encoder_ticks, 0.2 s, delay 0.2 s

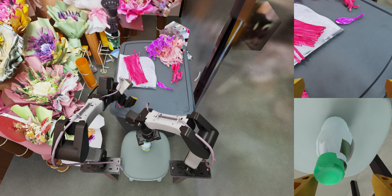R joints 59 94 59 -61 0 41, 125 -15 58, -6 -10 -99, 32 -95 8, 61. L joints -6 80 47 -11 33 27, 355 107 155, 55 -60 -59, -73 -69 1, 93. Camera -156 -10 916, 54 2 -84, 4 -100 1
2723,3123,2721,1351,2053,2519,61,1985,2957,2580,1920,2424,2352,93

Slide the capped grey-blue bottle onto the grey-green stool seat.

2725,3069,2887,1197,2052,2527,64,1985,2957,2580,1920,2424,2352,92
